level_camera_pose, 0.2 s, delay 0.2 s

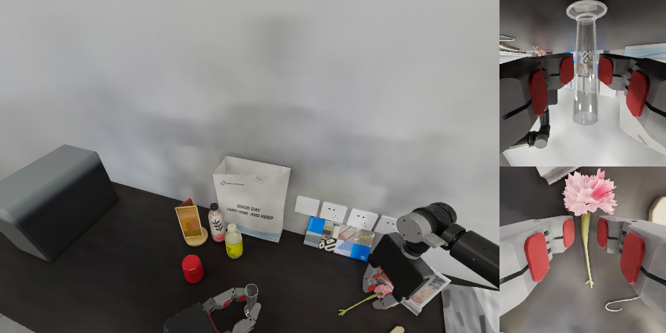R 422 848 364, -6 100 -1, 24 0 -97, 38. L 12 806 333, 80 22 56, -57 -3 82, 29. Base. Camera 874, 0 62 79, 100 0 0
R605712341494600499524500403038 L503701333580522556443497582029 B500500500

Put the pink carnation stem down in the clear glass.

R605712341494600499524500403039 L503701333580522556444497582029
